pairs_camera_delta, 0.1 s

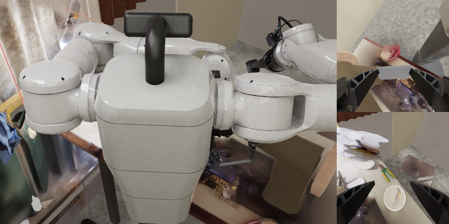R 305 -136 1324, -17 12 98, 95 -23 20, 89. L 176 127 1100, 23 93 29, -96 17 22, 83. Camera 1093, 0 -69 -72

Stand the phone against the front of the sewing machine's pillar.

R: position x=-9 y=-12 z=-22 rotation rx=+5.1 ry=-5.0 rz=-4.9 | L: position x=-6 y=-46 z=-12 rotation rx=-7.1 ry=+1.2 rz=-6.7 grip=-15
